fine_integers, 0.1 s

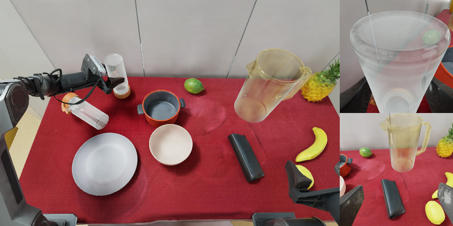R 120 -323 286, 89 -4 -45, -4 -100 1, 100. L 523 183 131, 54 -76 -35, -81 -58 1, 65. Camera -2 -1 702, 53 -2 -85, -1 -100 2
11961,-32301,28646,26530,-392,16256,9980,52295,18335,13097,19784,-10098,13659,6482

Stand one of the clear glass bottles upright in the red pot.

11963,-32305,28648,26527,-391,16256,9980,52133,18171,13584,19584,-10125,13683,5182
